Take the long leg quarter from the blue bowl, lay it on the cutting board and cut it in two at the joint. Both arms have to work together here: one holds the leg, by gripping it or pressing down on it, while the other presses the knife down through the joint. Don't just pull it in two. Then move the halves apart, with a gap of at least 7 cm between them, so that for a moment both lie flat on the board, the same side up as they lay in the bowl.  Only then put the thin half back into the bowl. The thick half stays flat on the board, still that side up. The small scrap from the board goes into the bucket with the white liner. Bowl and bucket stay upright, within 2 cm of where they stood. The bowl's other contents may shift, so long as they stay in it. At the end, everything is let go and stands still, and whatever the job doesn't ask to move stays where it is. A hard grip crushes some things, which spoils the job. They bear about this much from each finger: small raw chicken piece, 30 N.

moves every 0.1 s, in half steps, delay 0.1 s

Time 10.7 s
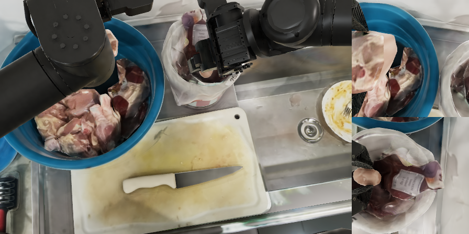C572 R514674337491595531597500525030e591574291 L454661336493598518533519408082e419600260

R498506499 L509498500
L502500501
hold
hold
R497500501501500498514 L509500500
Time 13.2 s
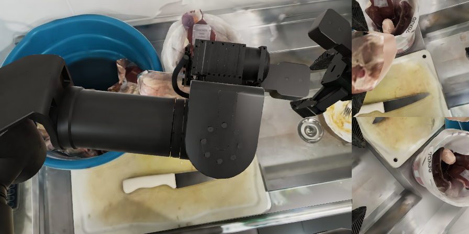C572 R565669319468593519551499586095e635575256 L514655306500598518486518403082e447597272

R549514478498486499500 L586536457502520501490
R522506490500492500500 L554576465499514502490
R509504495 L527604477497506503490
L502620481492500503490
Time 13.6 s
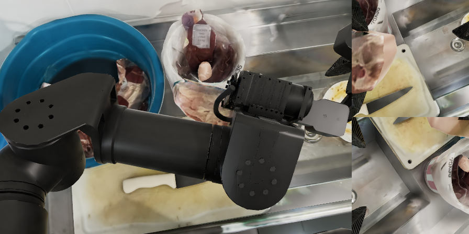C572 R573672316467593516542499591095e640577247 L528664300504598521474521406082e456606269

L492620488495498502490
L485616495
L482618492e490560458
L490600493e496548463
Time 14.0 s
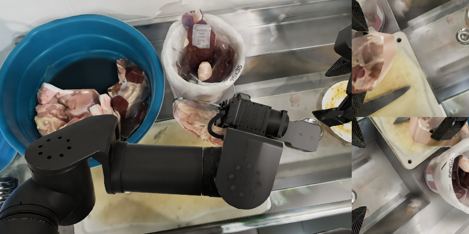C572 R573672315466593516542500591095e640577247 L527687299503598520473520406082e456623260

L493582495
L498566495
L498556495
L499544497
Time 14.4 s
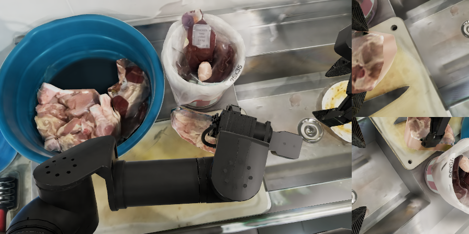C572 R573672315466593516542500591095e640577247 L526703299502598519473519406082e456630254

L501542494
L501532494
L499524493
L500512496
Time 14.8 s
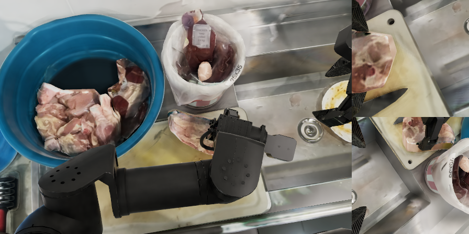C572 R573672315466593516542500591095e640577247 L526709299502598519474519405082e457633251

L501506494
L501506494
L501506494
L501506494
L501506494
L501504494
L501504494
L500506496497500501514
L502504496497500501514
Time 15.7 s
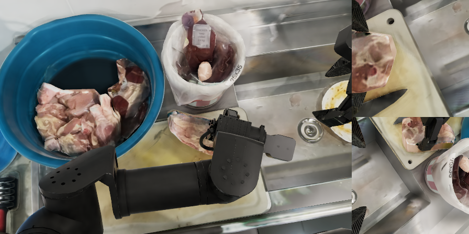C572 R573672315466593516542500591095e640577247 L526710299502598519474519405082e457634251

L500504496498500499512
L501500498500500500507
hold
hold
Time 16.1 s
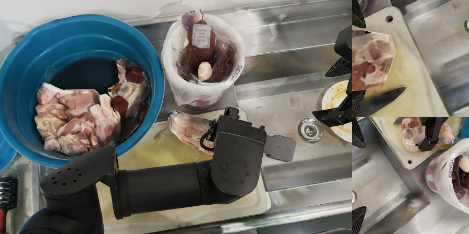C572 R573672315466593516542500591095e640577247 L526711299502598518474518405095e457633251

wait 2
L500470496
L500440491
L498408488502500496500
L492394483501500494500
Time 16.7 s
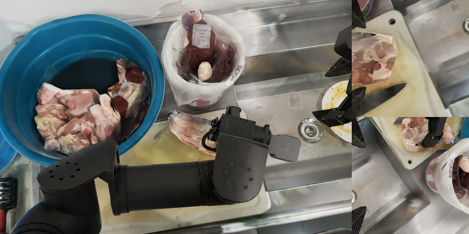C572 R573672315466593516542500591095e640577247 L526703296502599517475517405095e455631253

L478420471498498480483
L465452459496492468483
L455480448492488464486
L460492446491490461493
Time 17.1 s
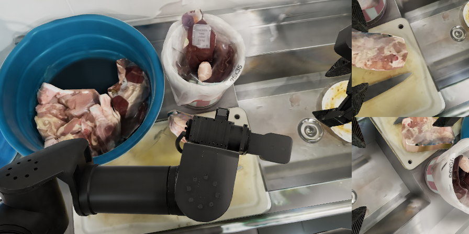C572 R573672315466593516542500591095e639577247 L521689290517597516481519404082e442630251

R475506487500498496500 L458498447491490461500
R451512477500496489500 L455498448490488463500
R422516464498490484500 L452500451490488463500
R408518460499488482500 L450500454492488464500e433514347
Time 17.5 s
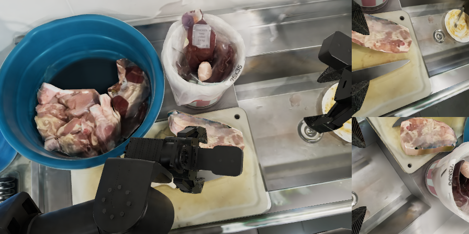C572 R568674312471595515542498591095e636576253 L513687281542590512492517402078e423638227

R401520457500486480500 L443506460492486464500
R404522456500488480500 L443510460490486463500
R402522455500488480500e406530597 L436514468491486466500
R404524456500486480500e393538591 L431520472490486467500
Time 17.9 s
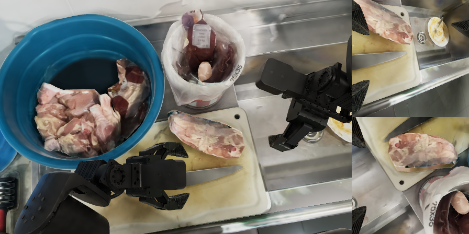C572 R550678303484598514536492593095e622577272 L504687273565575511503512401078e411637199

R407538458497488486500 L430524474490486467500
R422546464497490486500 L430526476490488467500
R453556482498494490500 L434538480490488472500
R474562495499496497500 L439550489491488476500
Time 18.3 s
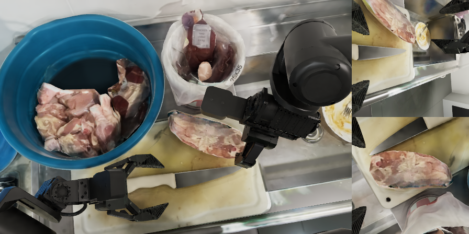C572 R534685296494599513530489595095e604583285 L493690268581557513513505401078e406630184

R492552499 L465546496495494487500
R496538494 L484542506
R498518499 L499518506
R498506499 L501504503
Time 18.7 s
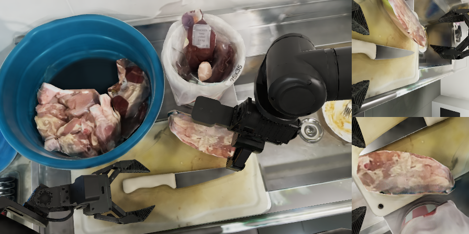C572 R532694296495599513529490595095e599588287 L486698267585550515517500401078e407631182

Re498510499
Re498510499
hold
hold
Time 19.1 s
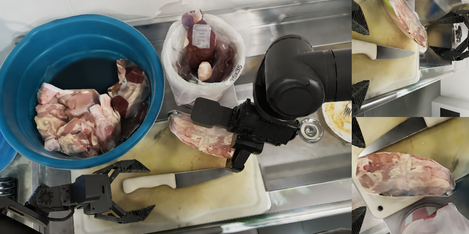C572 R532695296494599512529490595095e599590287 L486698268585550515517500401078e408632182

hold
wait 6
R498514504 L504510506
R499530508500502500500 L508522512
R497540503 L508532512
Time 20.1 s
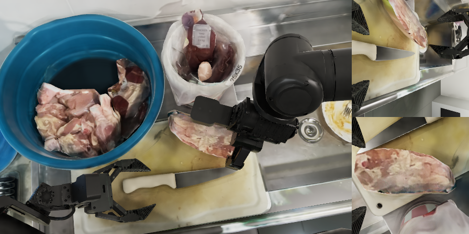C572 R532696298495599513529489595095e599590287 L487699268585550515517501401078e409633183

R497542497 L506534511
R498530495 L504524506
R498526495 L503518503
R499530497 L502518501
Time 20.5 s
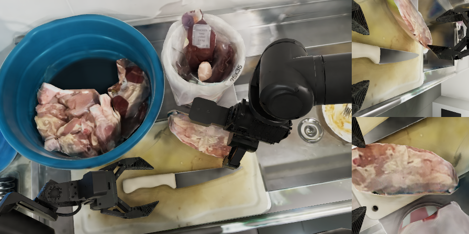C572 R531702299495599513530489595095e597593287 L488705270585550515517501401078e412636185

R501524494 L503518499
R499518497 L503514499
R500516496 L500512500
R500510496 L500508500
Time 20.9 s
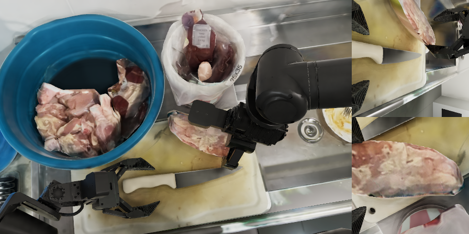C572 R531706299495599513530489595095e596596286 L489708270585550515516501401078e413637186

R498510495 L500508500
R497512497 L502510501
R499514497 L500512500
R499512497 L500508500
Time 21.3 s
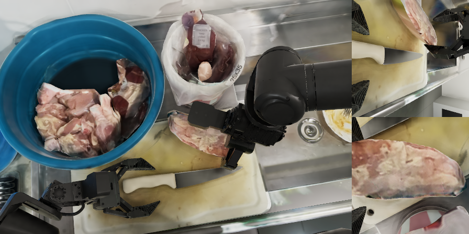C572 R531708299495599513530489595095e596597286 L489709270585550515517501401078e414638187

R500508496e499512497 L500506500
R500504496e500512496
R500502496498502499460 L501502498498500499460
R501500498500502500460 L500502500500500500460
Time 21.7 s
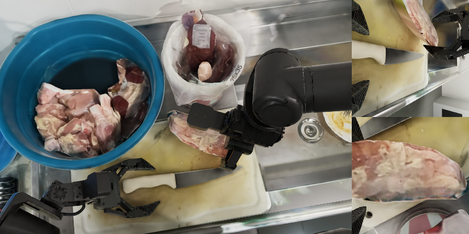C572 R531710299495599513530489595093e595598286 L489710270585550515516501401075e414638187

R500500500500500500460 L500502500500500500460
R500502500500500500460 L501502498500500500460
R500502500500500500460 L501500498500500500460
R500502500500500500460 L500500500500500500469
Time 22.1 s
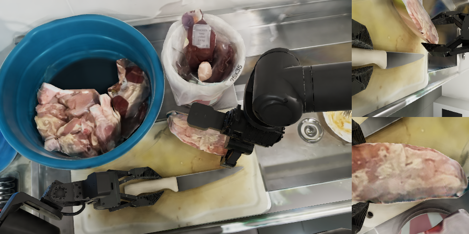C572 R531709299495599512530490595080e595598286 L489710271585550515516501401032e414638187

L500500500500500500469
L500500500500500500469
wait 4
L477490483504500500490
L453480469510500502490
L458486475507500503490
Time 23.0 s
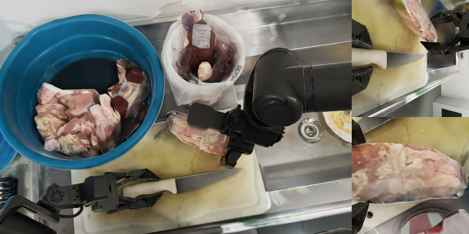C572 R531709299495599512530490595080e595598286 L486709268585550516516503401032e412636185

L460478483514498504490
L450466485524496504490
L442470477524498506490
L449468487526496505490
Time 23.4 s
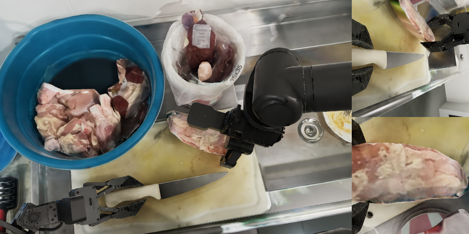C572 R531709299495599512530490595080e595598286 L477704265584550524518516403032e407629178

L451462498534492508490
L459462504535490509490
L471464503535490511490
L489468506534488512490
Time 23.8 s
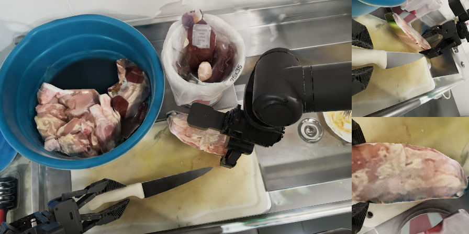C572 R531709299495599512530490595080e595598286 L468696265579547541522540411032e404622170

L503468508534486512490e532496442
L521470507532484512490e550506435
L529470508530480511490
R499498493500504500490 L539472510529480513490
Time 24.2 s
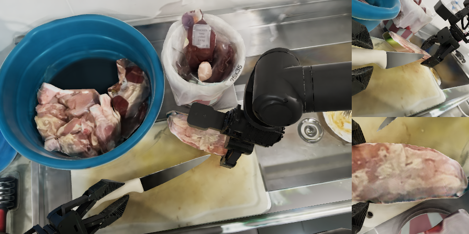C572 R531709299495599512530490595080e595598286 L469691267568542559525563426032e411621159

R495496487500510500490 L545474511529480515490
R491498476500514500490 L547474512529480515490
R488498473500516500490 L550476511529480515490
R486498472499516502490 L547480512527482518490
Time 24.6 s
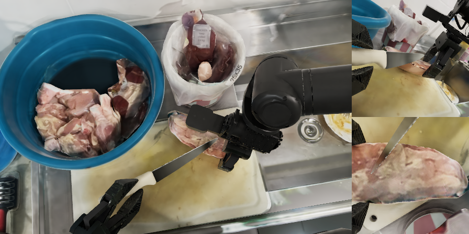C572 R530709296497599514537489592080e596600285 L477688270553536577524581446032e426623148

R485498469499516502490 L546482514527482518490
R485498469497518501490 L544482515526484520490
R486498472497518501490 L542486514525486522490
R485500474500514500490 L537486516524486521490
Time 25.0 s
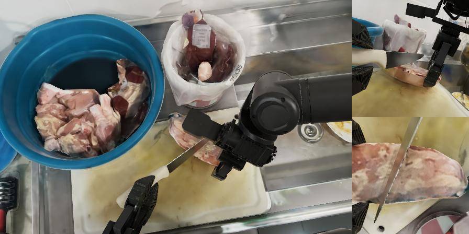C572 R528709290498599513548489587080e596603284 L486685273538527588514593466032e442625143

R486502477500512500490 L532492512518488519490e534510502
R489502480499508502490 L523494508513490514490e508508506
R493502486 L523496508512494514490
R495502487497504501490 L519498506510496513490
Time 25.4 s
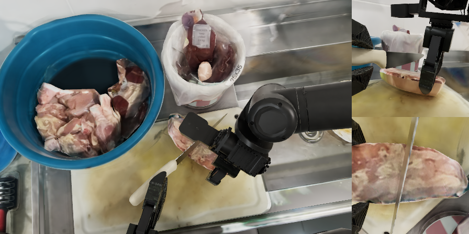C572 R526709288499599514555488583080e596605283 L491684275527520594503598479032e450627142

R498502488 L515498506509496510490e502512510
R498502490 L510498507509496510490e492514514
R498502490 L515498506509498510490
R498502490e502512494 L513500506506496511490
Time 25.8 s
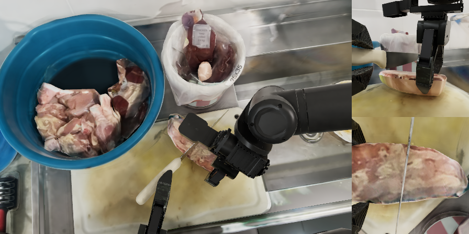C572 R526709287499599514556489582080e596606283 L493684276523516596495599485032e452629144

R498502490e502512494 L510504507505494513490
R500502491 L507502505502496510490e485514515
R501502494 L503500503e470512513
R502502494 L506496502
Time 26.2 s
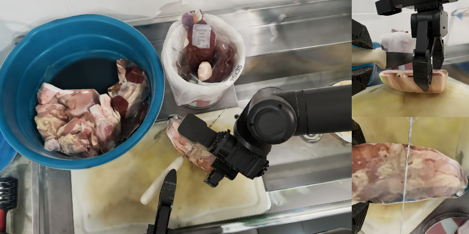C572 R525709287499599514556489582080e596607282 L494685277518516597488598486032e453631145

R502502494
R502502494
R502502494
R502502494
R502502494
R502502496
R502502496 L502504501
R502502494 L501508503
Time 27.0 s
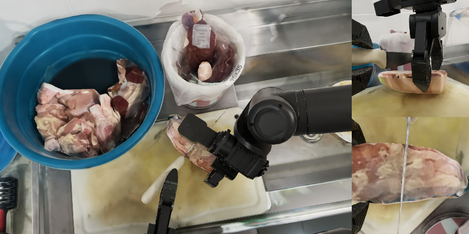C572 R525709286499599514557489582080e596607282 L495684277519515597487598487032e451632146

R502502494 L502512505e485512515
R502502496 L502516505e483516519
R502502496 L506512502
R502502494 L504512502
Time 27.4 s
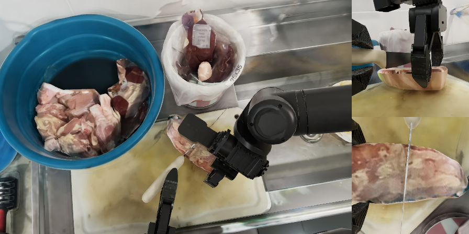C572 R525709286499599514557489582080e596607282 L495687277519516597487598487032e450634149

R502502494 L502516501
R502502496 L500518500e487512516
R502502496 L499518502e484512517
R502502494 L504512502
